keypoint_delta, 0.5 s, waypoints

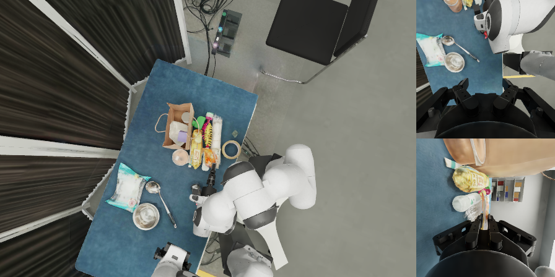R 26 1347 -36, 19 26 95, 5 -97 26, 13. L -136 1113 -383, 1 100 -1, 90 -1 -43, 85. Camera 1422, 0 100 8, 100 0 0

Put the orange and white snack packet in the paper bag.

R502487504497502500497511499
